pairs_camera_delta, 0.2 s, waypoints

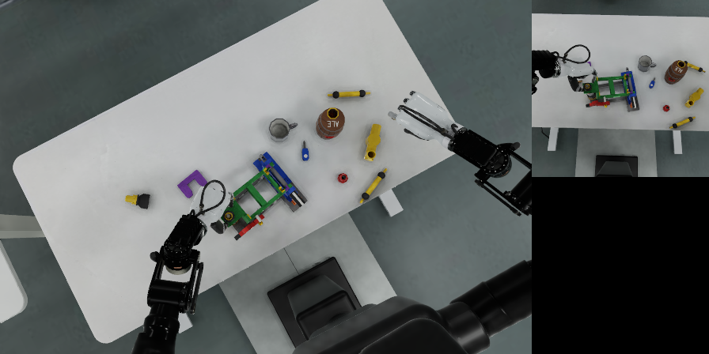R 322 -127 1162, -35 25 90, -73 -67 -10, 32, tips -67 131 180, -67 178 195, -65 125 143, -84 131 131, -103 137 120. L -95 98 1246, 46 35 82, 19 -94 29, 41, tips 38 108 195, 41 181 210, 45 124 155, 66 127 146, 87 134 139. Camera 1395, 0 -11 -99

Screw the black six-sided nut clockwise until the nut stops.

R: position x=+0 y=+0 z=+0 rotation rx=+0.1 ry=+0.0 rz=+0.0 grip=+4 thumb thumb_x=+0 thumb_y=+1 thumb_z=+0 index index_x=+0 index_y=-1 index_z=+0 | L: position x=+0 y=+5 z=+0 rotation rx=-0.1 ry=-1.3 rz=-12.1 grip=+6 thumb thumb_x=+0 thumb_y=+1 thumb_z=+0 index index_x=+0 index_y=+0 index_z=+0
